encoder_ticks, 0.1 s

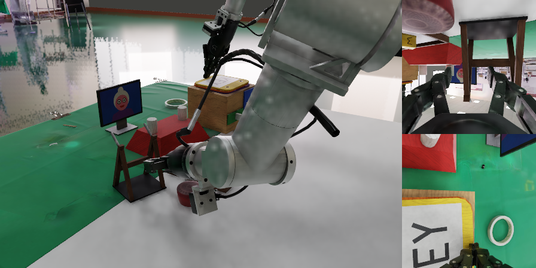R joints 61 5 -86 54 1 -73 0, 596 -279 164, 40 -5 -91, 91 -10 41, 0. L joints -20 -45 152 -54 -38 -42 80, 412 226 89, 81 -42 -41, 46 89 0, 57. Camera -96 820 501, 50 -76 -40, -84 -55 0
2743,2108,1066,2659,2060,1213,2044,0,1821,1539,3777,1438,1619,1573,2960,57

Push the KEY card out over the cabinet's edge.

2744,2108,1066,2675,2060,1196,2044,0,1821,1539,3777,1438,1619,1573,2960,58
